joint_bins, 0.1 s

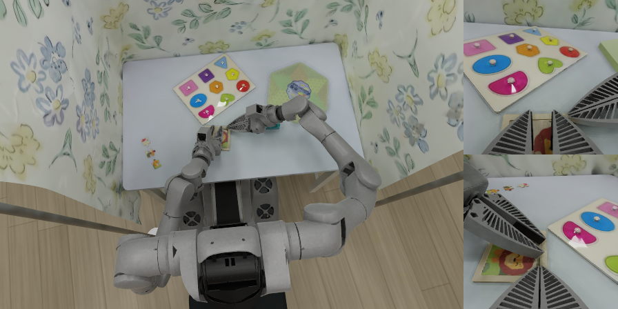R joints -58 -50 -43 -90 23 -13 58, 495 -44 20, 10 78 -61, 99 -12 0, 0. L joints 101 9 21 -132 -26 57 24, 493 13 23, 74 -27 -61, -23 -96 16, 26. Camera -11 -11 1272, 29 -2 -96, -10 -99 -1

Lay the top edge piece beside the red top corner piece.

128 128 128 128 128 128 128 0 128 128 128 128 128 127 128 55
